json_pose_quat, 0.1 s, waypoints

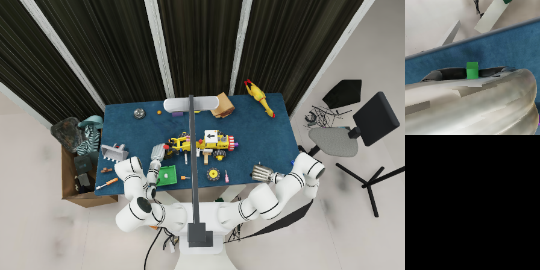R 241 -334 41, 19 -9 -98, 28 96 -4, 15, tips -5 93 117, -20 109 146, -18 82 83, -33 77 73, -53 77 67. L 412 150 51, 26 -74 -63, 97 20 16, 8, tips -6 98 128, 14 107 155, 19 77 104, 39 77 99, 54 76 80. Camera -154 7 1356, 45 -3 -89, -6 -100 0
{"right": {"position": [0.241, -0.334, 0.041], "rotation": [0.100, 0.140, 0.985, -0.033], "gripper": 0.015, "thumb": [-0.005, 0.093, 0.117], "index": [-0.020, 0.109, 0.146], "middle": [-0.018, 0.082, 0.083], "ring": [-0.033, 0.077, 0.073], "little": [-0.053, 0.077, 0.067]}, "left": {"position": [0.412, 0.150, 0.051], "rotation": [0.377, 0.595, 0.677, -0.211], "gripper": 0.008, "thumb": [-0.006, 0.098, 0.128], "index": [0.014, 0.107, 0.155], "middle": [0.019, 0.077, 0.104], "ring": [0.039, 0.077, 0.099], "little": [0.054, 0.076, 0.080]}}

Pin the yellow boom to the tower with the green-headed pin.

{"right": {"position": [0.245, -0.317, 0.046], "rotation": [0.103, 0.132, 0.985, -0.037], "gripper": 0.000}, "left": {"rotation": [0.383, 0.591, 0.679, -0.210], "gripper": 0.000, "thumb": [-0.006, 0.098, 0.129], "index": [0.014, 0.106, 0.155]}}
